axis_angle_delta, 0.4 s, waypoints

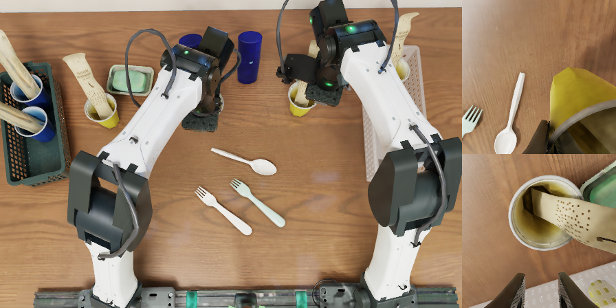R 434 -168 144, 16 -3 -99, 94 -31 16, 25. L 381 83 132, 9 -1 -100, 99 -12 9, 5. Camera 41 30 900, 32 0 -95, -2 -100 0

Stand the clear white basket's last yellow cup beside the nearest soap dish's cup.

right position: 1.0 -5.9 6.7; rotation: 0.14 -0.33 -0.93 35.3; gripper: 2.5
left position: 1.6 8.6 3.5; rotation: -0.73 -0.67 -0.14 3.1; gripper: 0.0
